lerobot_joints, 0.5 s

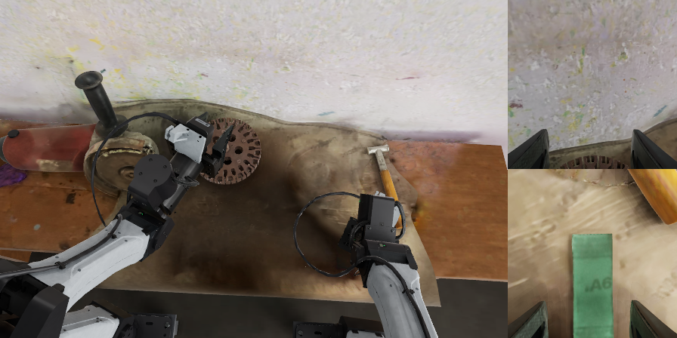R joints -4 64 26 -30 12 17, 219 -282 39, 34 -24 -91, -42 -90 8, 55. L joints -24 83 30 49 3 3, 386 51 220, 89 -44 -6, -45 -89 -5, 55. Camera 40 -41 822, 39 2 -92, 5 -100 0
{"right_j1.pos": -4.5, "right_j2.pos": 64.2, "right_j3.pos": 25.8, "right_j4.pos": -29.9, "right_j5.pos": 12.4, "right_j6.pos": 17.4, "right_grip.pos": 56, "left_j1.pos": -23.7, "left_j2.pos": 82.6, "left_j3.pos": 30.4, "left_j4.pos": 49.0, "left_j5.pos": 2.7, "left_j6.pos": 3.2, "left_grip.pos": 56}

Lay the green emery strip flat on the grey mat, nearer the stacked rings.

{"right_j1.pos": -6.0, "right_j2.pos": 68.9, "right_j3.pos": 23.6, "right_j4.pos": -23.4, "right_j5.pos": 12.3, "right_j6.pos": 16.7, "right_grip.pos": 56, "left_j1.pos": -23.7, "left_j2.pos": 82.6, "left_j3.pos": 30.4, "left_j4.pos": 49.0, "left_j5.pos": 2.7, "left_j6.pos": 3.2, "left_grip.pos": 56}
